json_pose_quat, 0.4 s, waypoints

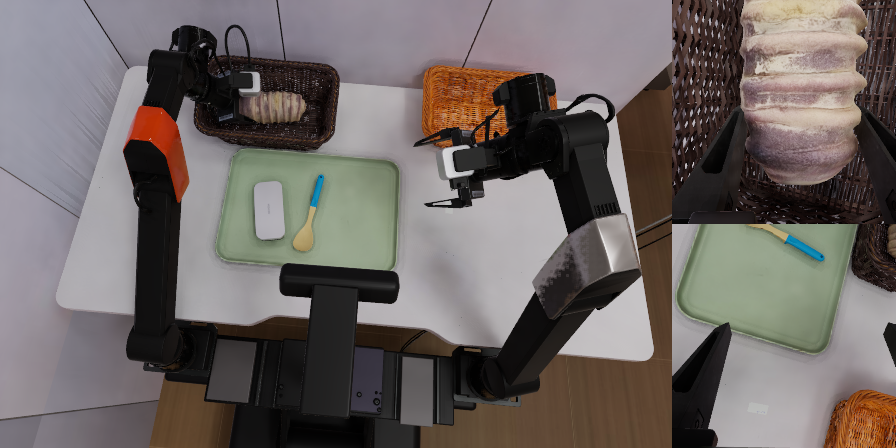R 291 -128 240, 6 72 -69, 91 25 34, 93. L 520 225 55, 29 -52 -80, -96 -13 -27, 64. Camera -41 2 872, 34 1 -94, 9 -100 2
{"right": {"position": [0.291, -0.128, 0.240], "rotation": [0.187, -0.505, -0.767, -0.347], "gripper": 0.093}, "left": {"position": [0.520, 0.225, 0.055], "rotation": [0.090, 0.689, -0.654, 0.299], "gripper": 0.064}}

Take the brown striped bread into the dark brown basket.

{"right": {"position": [0.292, -0.128, 0.240], "gripper": 0.094}, "left": {"position": [0.521, 0.224, 0.046], "rotation": [0.095, 0.689, -0.657, 0.290], "gripper": 0.023}}
